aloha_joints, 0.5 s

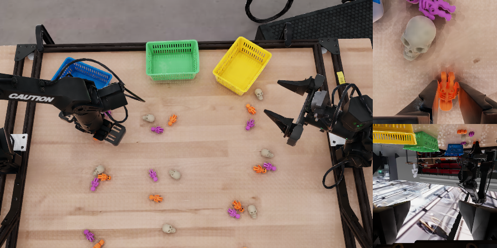R joints -20 4 1 0 7 0, 105 -239 189, 46 89 -5, -89 46 0, 80. L joints 22 96 47 -41 0 -40, 88 228 12, -1 2 -100, -47 -88 -1, 13. Camera -271 -28 1006, 36 0 -93, -2 -100 -1
[0.377, 1.680, 0.813, -0.719, 0.004, -0.706, 0.16, -0.352, 0.073, 0.014, -0.002, 0.129, 0.007, 1.00]

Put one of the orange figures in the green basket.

[0.432, 1.723, 1.094, -0.956, 0.002, -0.652, 0.00, -0.352, 0.073, 0.014, -0.002, 0.129, 0.007, 1.00]
